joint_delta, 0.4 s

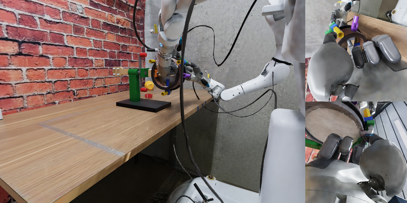R joints -72 -18 -17 -87 25 57 29, 374 -44 249, -5 97 22, -99 -2 -15, 0, tips -52 -162 219, -56 -166 222, -30 -140 134, -6 -137 139, 10 -146 127. L joints 77 74 -12 -137 -77 42 -4, 365 79 244, -29 -95 -13, 51 -3 -86, 35, tips -61 148 219, -60 193 219, -28 153 120, -7 157 116, 12 161 110. Camera 28 820 242, 52 -83 -22, -85 -53 0

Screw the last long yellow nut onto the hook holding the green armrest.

Rt499501501i500500500m500500500 L475505520491480507522498t500500500i500500500m500500500r500500500
